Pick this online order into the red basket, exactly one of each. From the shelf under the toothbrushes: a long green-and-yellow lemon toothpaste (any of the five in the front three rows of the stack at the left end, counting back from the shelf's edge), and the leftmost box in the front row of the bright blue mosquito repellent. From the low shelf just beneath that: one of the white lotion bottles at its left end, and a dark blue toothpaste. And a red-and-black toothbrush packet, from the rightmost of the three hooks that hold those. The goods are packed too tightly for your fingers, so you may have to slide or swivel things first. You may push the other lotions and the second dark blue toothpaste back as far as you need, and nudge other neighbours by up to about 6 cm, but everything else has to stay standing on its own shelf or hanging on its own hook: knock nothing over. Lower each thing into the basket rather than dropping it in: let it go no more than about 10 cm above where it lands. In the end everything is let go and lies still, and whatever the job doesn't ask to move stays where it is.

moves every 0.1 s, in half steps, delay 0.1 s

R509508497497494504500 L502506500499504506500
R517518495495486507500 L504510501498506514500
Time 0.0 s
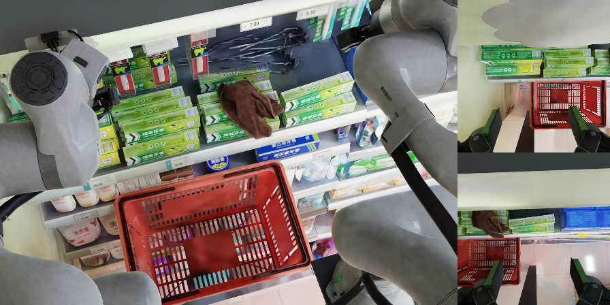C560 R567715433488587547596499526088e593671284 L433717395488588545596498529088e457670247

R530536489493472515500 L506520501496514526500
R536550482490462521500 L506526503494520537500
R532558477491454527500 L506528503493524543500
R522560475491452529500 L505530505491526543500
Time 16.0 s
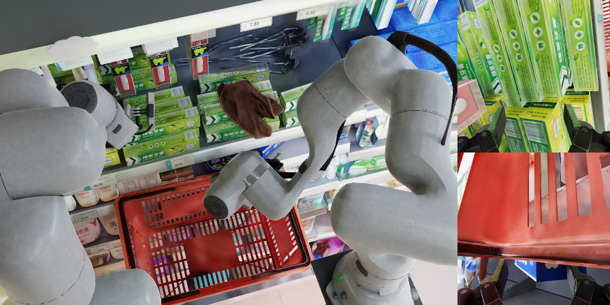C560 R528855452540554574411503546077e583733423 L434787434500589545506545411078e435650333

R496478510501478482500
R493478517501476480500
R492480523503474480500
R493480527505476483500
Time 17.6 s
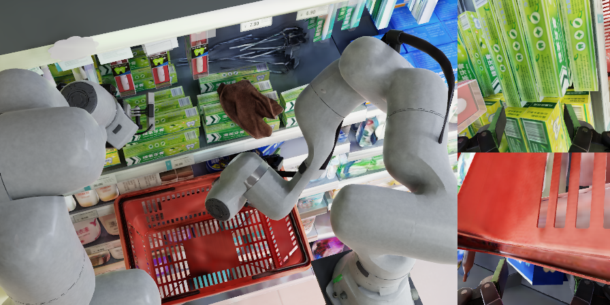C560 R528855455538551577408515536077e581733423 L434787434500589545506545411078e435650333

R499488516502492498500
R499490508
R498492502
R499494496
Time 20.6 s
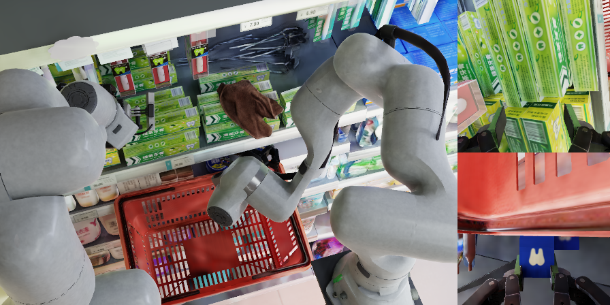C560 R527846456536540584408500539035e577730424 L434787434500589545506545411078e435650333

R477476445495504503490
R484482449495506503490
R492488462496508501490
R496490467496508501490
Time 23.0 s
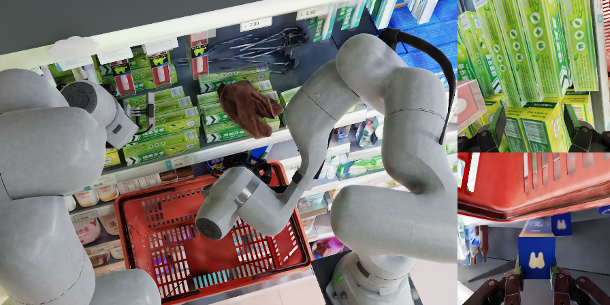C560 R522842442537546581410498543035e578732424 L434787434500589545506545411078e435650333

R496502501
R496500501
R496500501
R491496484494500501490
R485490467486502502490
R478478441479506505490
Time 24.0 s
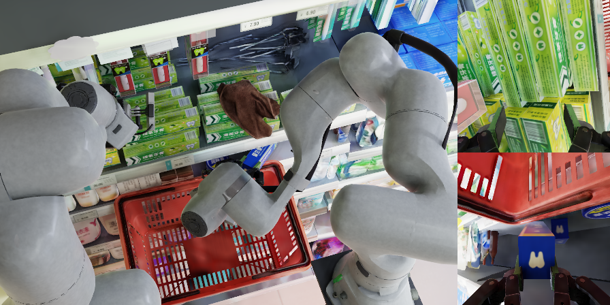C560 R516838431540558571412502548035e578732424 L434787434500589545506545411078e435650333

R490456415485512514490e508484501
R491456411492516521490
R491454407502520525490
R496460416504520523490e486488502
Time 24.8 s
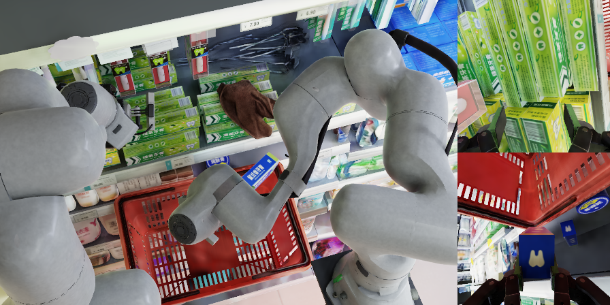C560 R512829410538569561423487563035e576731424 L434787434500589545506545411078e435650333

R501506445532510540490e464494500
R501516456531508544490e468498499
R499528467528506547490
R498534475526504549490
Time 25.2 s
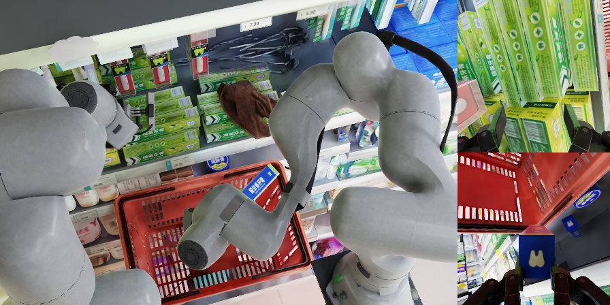C560 R512830402532568567433466566035e572733423 L434787434500589545506545411078e435650333

R495544479518506552490
R493552483509506552490
R492556486501508551490
R493552493498508546490
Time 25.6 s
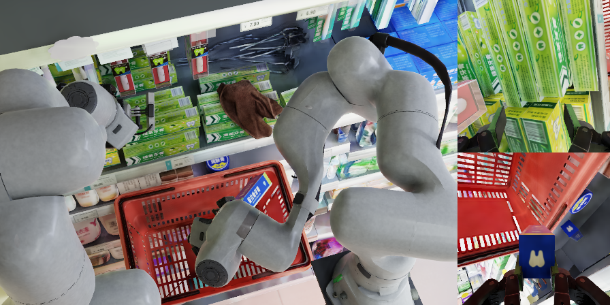C560 R510839399519568570446448566035e572735423 L434787434500589545506545411078e435650333

R499540496498508538490
R502532500497508532490
R502526500495506528490
R500522500496504526490e516476503
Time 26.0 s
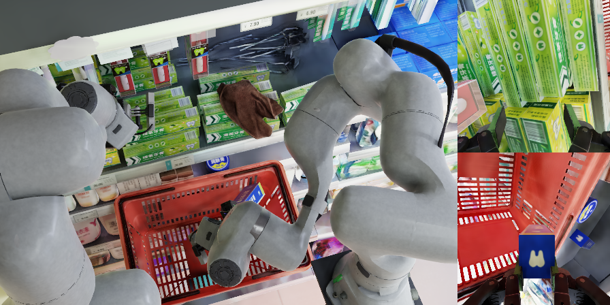C560 R509847399510573567459441570035e577736423 L434787434500589545506545411078e435650333

R500520500496504522490e506470503
R501516504499502520490
R500510510503500519490
R502508513503500519490
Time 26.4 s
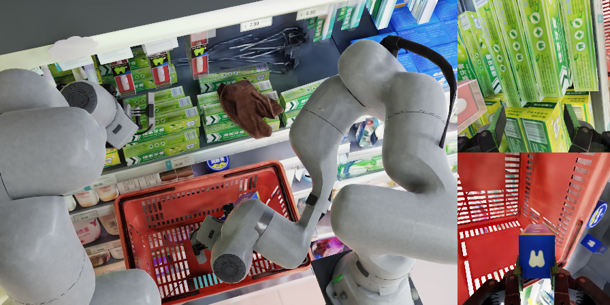C560 R508851398508577563466442574035e579737423 L434787434500589545506545411078e435650333

R506506513503498517490
R508500512504498515490e497456506
R510494512504498511490e495454505
R510490514505496509490
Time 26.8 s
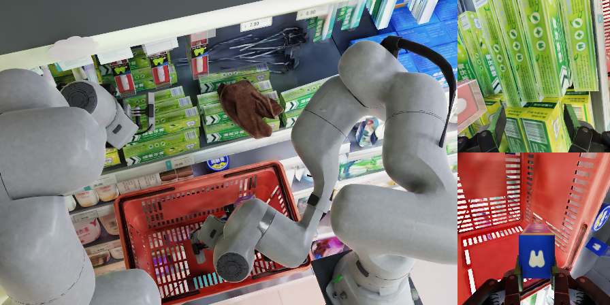C560 R507853398505578562470442576035e580737423 L434787434500589545506545411078e435650333

R508486514507496507490
R510488512507496507490
R510488510507496507490
R509486510507494505490
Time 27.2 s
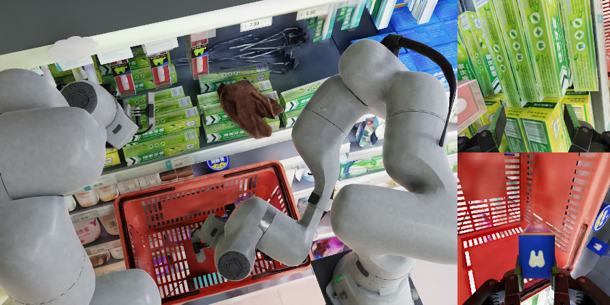C560 R508854398504578562471442576035e580735423 L434787434500589545506545411078e435650333

R507484509508494503490
R503486509506496503490
R501490506
R499496504
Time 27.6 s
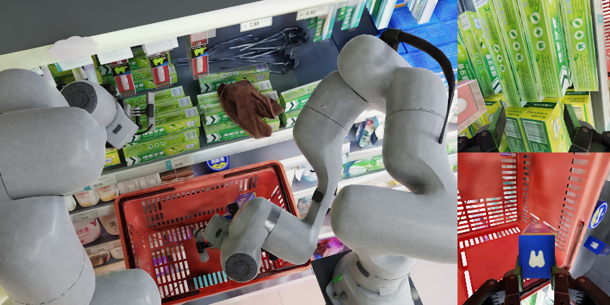C560 R508852399501577564471439574035e579732424 L434787434500589545506545411078e435650333

hold
R500504500
R500506498
R498506498
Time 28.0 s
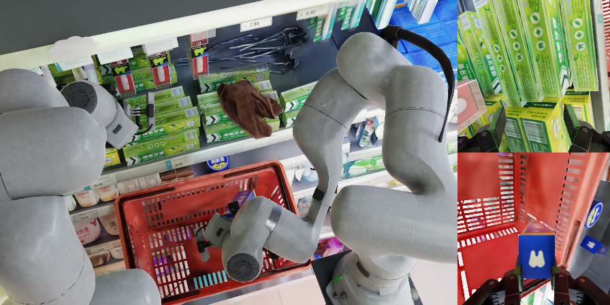C560 R509851399501576565471438573035e579730424 L434787434500589545506545411078e435650333

R498504498
R498504498
R498504498
R498504498
R498504498
R498504498
R498504498
R498504498
R498504498
R498504498
R502524502492498499490
R507542509485496495490
R515564521477494492490
R525578533471490489490
R526578537471490489490
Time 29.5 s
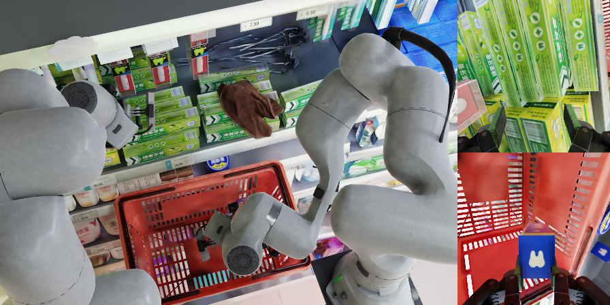C560 R509859400501583556469446579035e582731423 L434787434500589545506545411078e435650333

R528576547472494487490e537502496
R527572553472498485490e525506496
R522562548474502483490
R514556549475506481490
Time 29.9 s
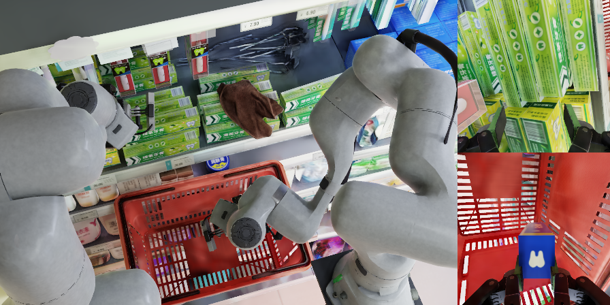C560 R513869407503589546467458584035e588732423 L434787434500589545506545411078e435650333

R506554546475510481490
R494550537474514483490
R482544531476516488490
R464536518478514496490
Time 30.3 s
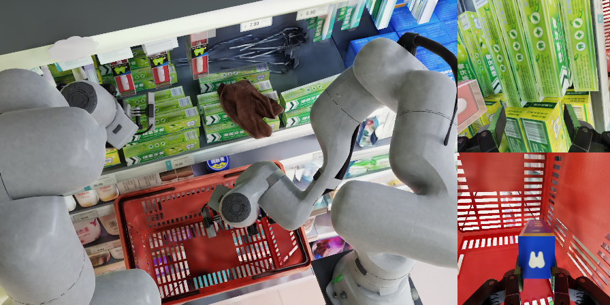C560 R515877414512593536469470590035e588735422 L434787434500589545506545411078e435650333

R452530508479512505490e478526500
R442520496484506511490e478518500
R443518490485504516490
R445518487489500518490
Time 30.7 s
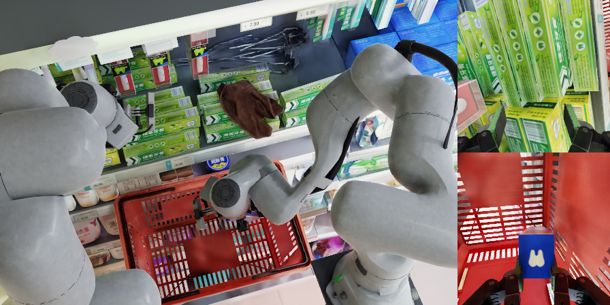C560 R508880415510596528475476594035e587739422 L434787434500589545506545411078e435650333

R444520484490500521490
R442526484492496523490e480518499
R445532487494496523490e478518498
R459528493495496519490
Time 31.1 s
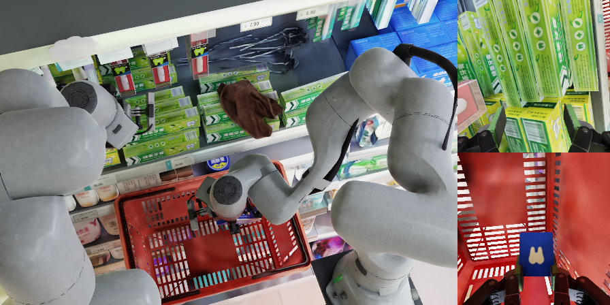C560 R500883412498597522477478595035e587742421 L434787434500589545506545411078e435650333

R466528496498494514490
R472528497498494510490
R476528498499492506490e463508502
R480528499499492504490e461504503
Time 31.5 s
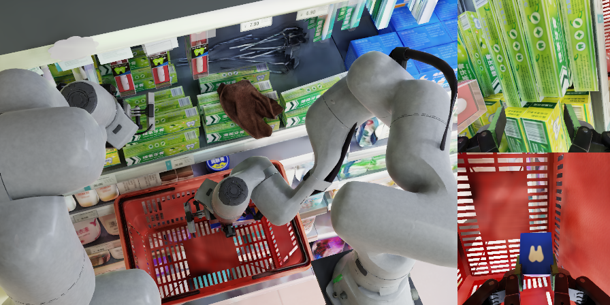C560 R495885411490597521475478594035e586744421 L434787434500589545506545411078e435650333

R482528501499492504490
R485526504500492502490
R487526506502492502490
R489524506502492502490
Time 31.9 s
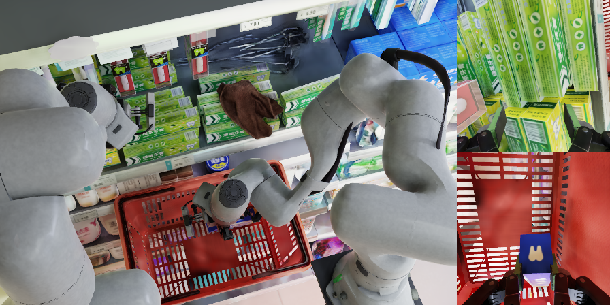C560 R493888409488597519472478593035e583745421 L434787434500589545506545411078e435650333

R490518509502494502490
R492512511
R494506511502496500519
R494504513502496500519
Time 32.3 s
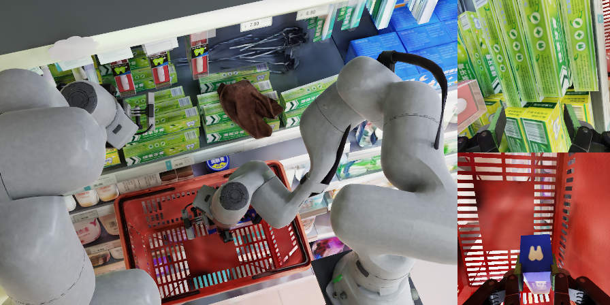C560 R493890409487597519471478593035e582747421 L434787434500589545506545411078e435650333

R492502513502496500519
R492500511502496500513
R493498507
R495498503
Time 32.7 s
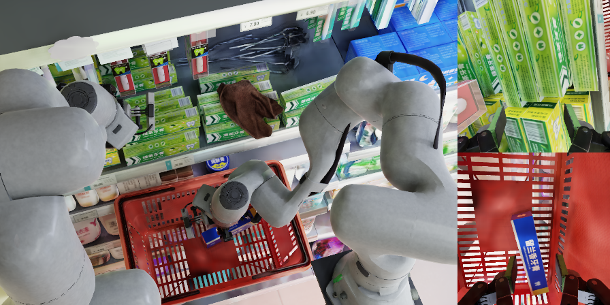C560 R492891410486597520470477593054e581747421 L434787434500589545506545411078e435650333

hold
R500500500
R500500500
hold
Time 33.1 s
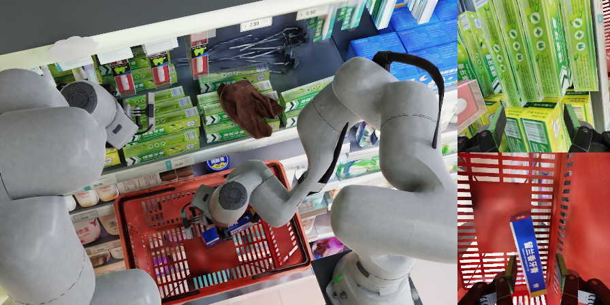C560 R491891410486597520469477592054e580747421 L434787434500589545506545411078e435650333

hold
R505478495500500502500 L500512502
R508458489499500504500 L499526504
R517430485497502504500 L499534504
R529404483495502503500 L503542507498504498500
R539386484493504503500 L503546509
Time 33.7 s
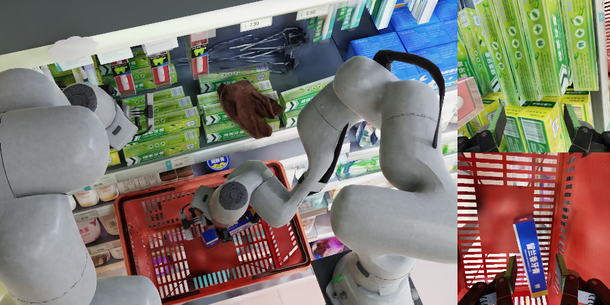C560 R491888408484597519469477592054e581745421 L433788434500589545507545411078e436650334

R555378485490506498500 L490538509498504502500
R568378481487508494500 L480528511497504508500
R570382480484506489500 L474520512498502510500
R574384480482504487500 L478514510498502512500
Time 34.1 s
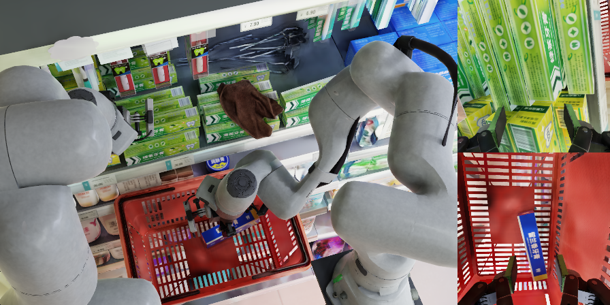C560 R495873407484598513471482594054e588733422 L431791433499590544507544411078e437651337

R576388481482504485500 L480512509496502511500
R578392481482504485500e558386481 L479514505496504513500
R582394482484502487500e566388473 L474516500494502513500
R586398482482502489500 L470518495494502513500
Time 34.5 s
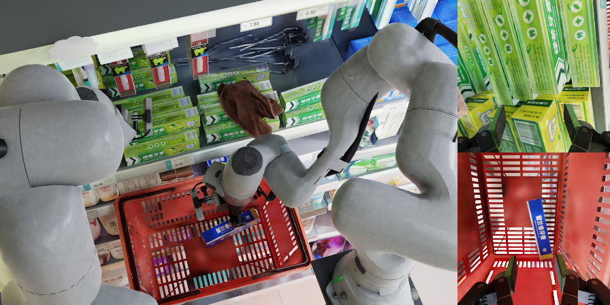C560 R502862406488599506471491595054e594721421 L430791434496589545505545411078e440651338

R588400483481502491500 L471520491491502515500
R590402485483502493500 L477520480492502511500
R589402489485502495500 L485520471492500509500
R589404489485502495500 L488520463493500507500
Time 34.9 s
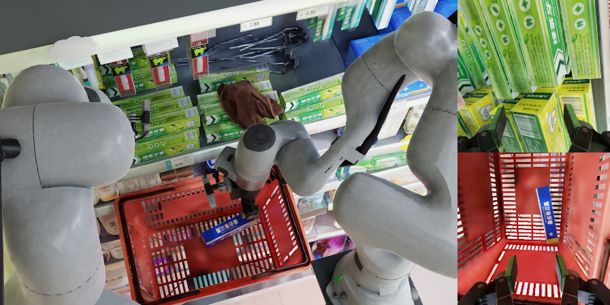C560 R511850406490599497471500596054e603708417 L428791433492589544503545411078e444651337

R593408491487502496500 L492520454493500505500
R592410493488502498500e573398417 L495520448493500505500
R592414493490502500500e572404411 L495520444493500503500
R592418495489504502506 L496520438493502503500
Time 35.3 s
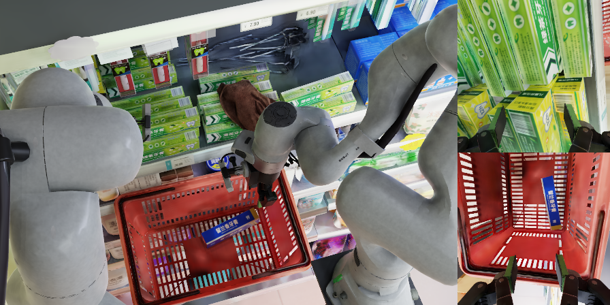C560 R521838409489599491471505595054e613696409 L428791430490589544504545411078e446651336

R592422497491504505506 L497518437491502503500
R584432496493504503506 L494516438491502503500
R583434500495504503505 L489512443491500505500
R581436504497504504505 L485504457493500507500
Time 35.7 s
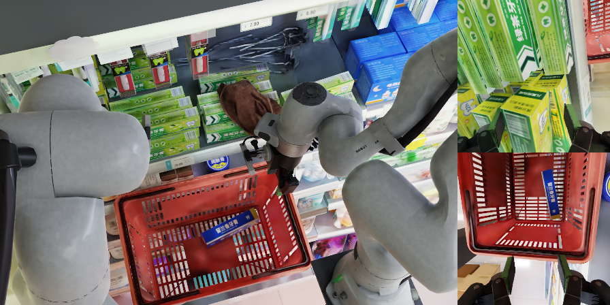C560 R533827413484598489471506596060e624686395 L427793422488590542505543410078e449650334

R569446500498504502505 L489498472495502505500
R570448504499504504505e533446404 L477498480494500509500
R572448506501504504505e533454400 L464498488494500513500
R560456502499504504505 L461498493493500515500
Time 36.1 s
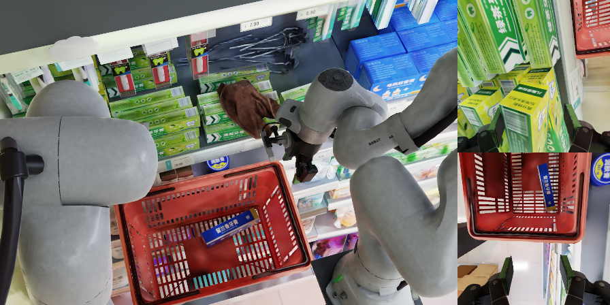C560 R541821418481598491471504596067e629680384 L425793418485590541505542409078e451650332

R564456505501504506506 L452498496491500519500
R565456509501504506505 L443498498490498523500
R558460506501502504505 L445498501492498523500
R561458510503502505505 L442496506492498525500
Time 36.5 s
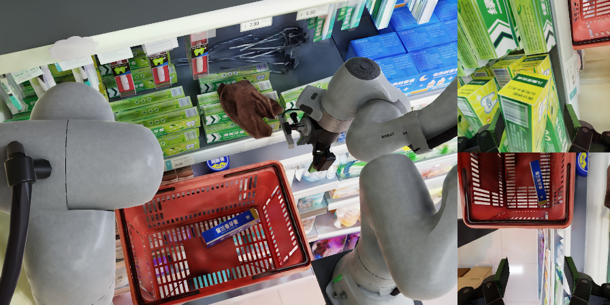C560 R551814425476597495472498596075e636678370 L420793416480590538505540408078e454650331

R561458510503502505505 L440496508491498527500
R559458510503502505505 L439494510491498527500
R560456514503502505505 L437490514491498527500
R560456516505502507500 L436488516491498527500
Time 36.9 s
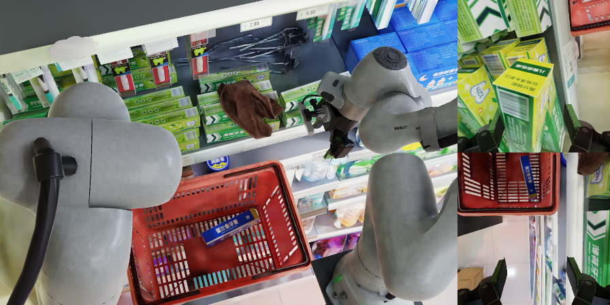C560 R561807431473596501472491596080e639676359 L414793415473590535504537407078e460652332

R557454520505502509500e527516413 L436486516493498527500
R556452526506502511500e533528414 L451488516494498521500
R553448531506502513500 L464488518495500517500
R547446536507502517500 L477488518496500513500
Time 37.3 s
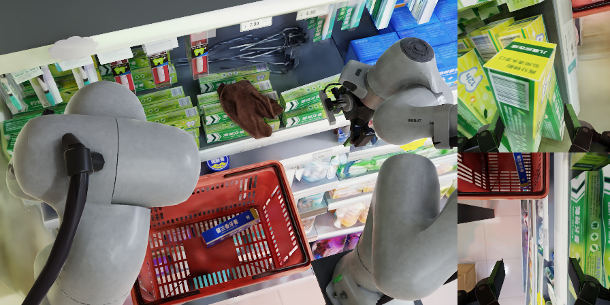C560 R571802436472596507472485595084e640676349 L409793415467588533502536407078e464653334

R542444542506502521500 L482490519496500510460
R539442543508502524500 L485490518498500510460
R535442543508502524500 L485490518499500508460
R535442545508502524500 L486492512497500508460
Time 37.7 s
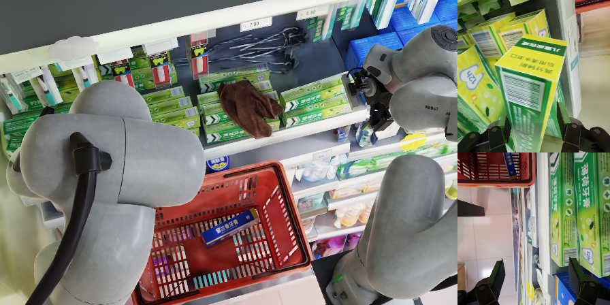C560 R581794445469594513474478594084e643679341 L408792416465588533502536407057e466654334

R535444545510500526500 L489496506497500508460
R537446547510500526500 L493498503497500506460
R536454551508500526500 L496500501500500502460
R535462557506500525500 L498502500500500500460
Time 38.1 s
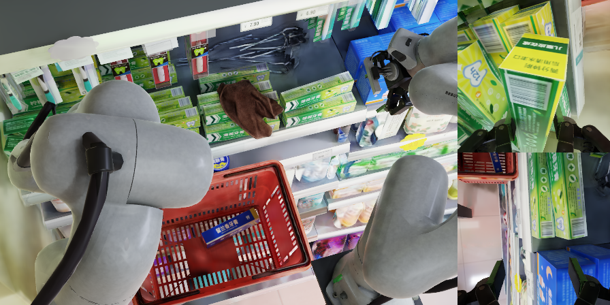C560 R591787455462590521476469592084e647686336 L406791417462587531501534406049e469655335

R533468558506498525500
R522484559502496523500 L506494491
R509498554499496520500 L510488488
R498510548497496518500 L515484482
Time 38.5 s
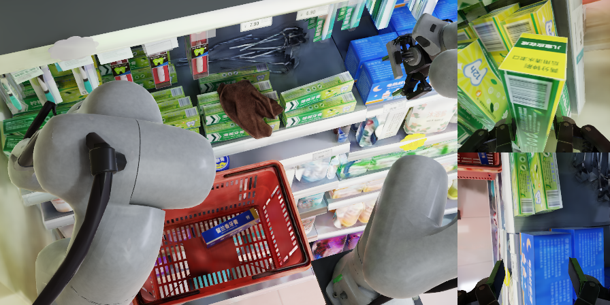C560 R600783464458587525478464590084e650692336 L406790417461587531501534406046e470655334

R491512541495496515500 L519486481502500498460
R487510530496496513500 L519490481502502498460
R486506522496496513500 L516490480502500498460
R485506514496496513500 L511490482502500498460
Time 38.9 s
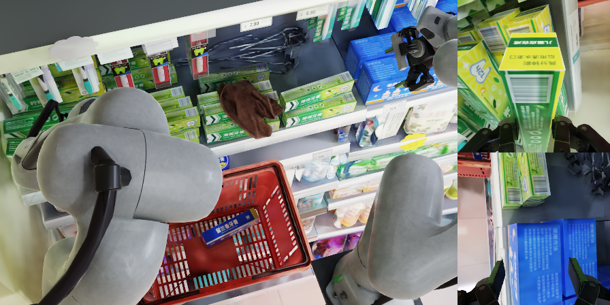C560 R602785469456587525478463590084e652696341 L408788416461587531501534406041e471654330

R484504509496496513500 L509488481
R484506509496496513500 L509488481
R482506509496498513500 L509488481
R482506511496498513500 L509488481
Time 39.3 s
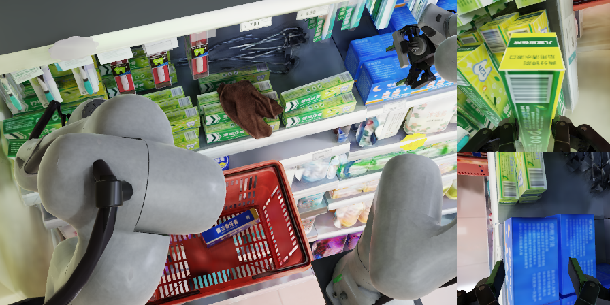C560 R603786472456587524477463590084e652697344 L410786414461587531502535406041e473654325

R479502506496498511500 L505492485
R477500502496498511500 L500496488
R478498500496496511500 L496500489
R478498496496498511500 L493502491
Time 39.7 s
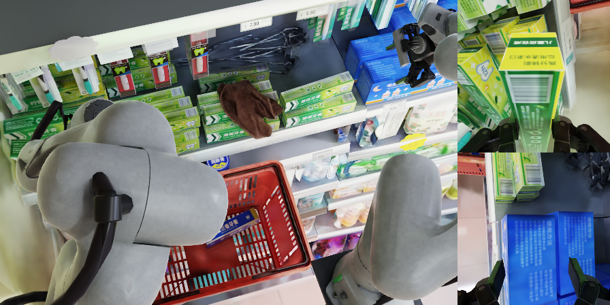C560 R604787473456586524477463590084e653698345 L412785413462587531502535406041e473653322

R478498496496498511500 L493502493
R480498499496498511500 L497500495
R486496500499498508500
R491496503
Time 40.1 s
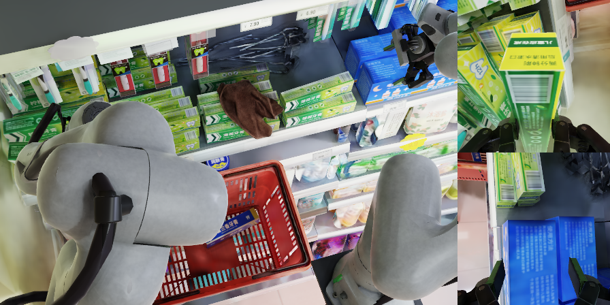C560 R601788472452585522478464591084e653700345 L411785411461587531502534406041e473653322

R496496501 L504498503
R500496500 L504500503
R502496498
R502496498
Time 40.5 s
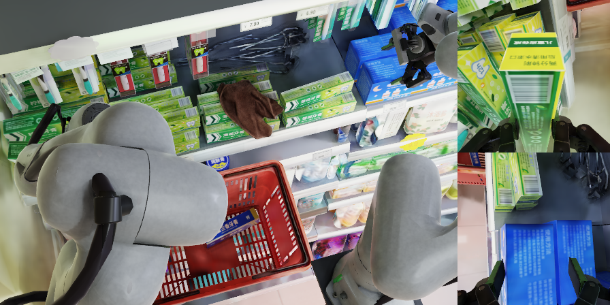C560 R601787473450584522478464591084e654702346 L411785412462587532501535406041e473653322

R503498496
R503500496
R505502497
R505502497
R505502497
R505502497
R505502497
R505502497
R505502497
R505502497
R503502496
R503502496
R503502496
R503502496
L508500491501492506490
L518500481500488510490
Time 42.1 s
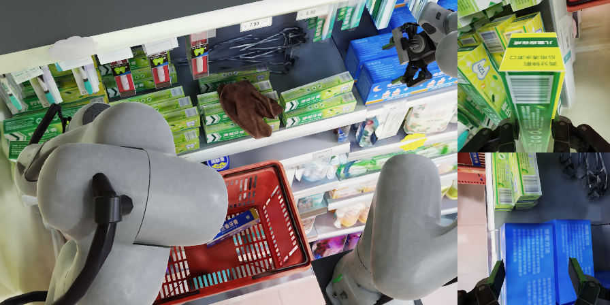C560 R601787473451584522478464591084e654701345 L411785412462587532502535406041e475653321

L539502464503478519490
L552502448507468528490
R496500497 L540496454507472530490
R496500499 L535506459507476528490
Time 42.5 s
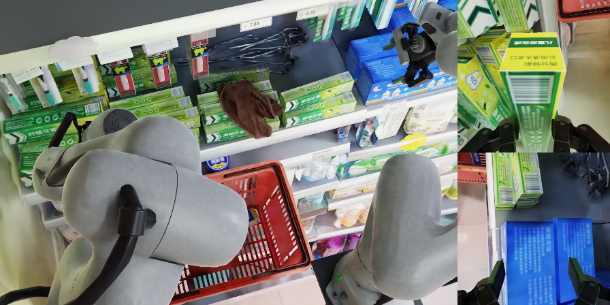C560 R601787473451585522478464591084e654701345 L419788407458586529509536407041e482656317

R496500499 L528516464508478524490
L535534463507480515490
L542548467505482509490
L548556470503486505490
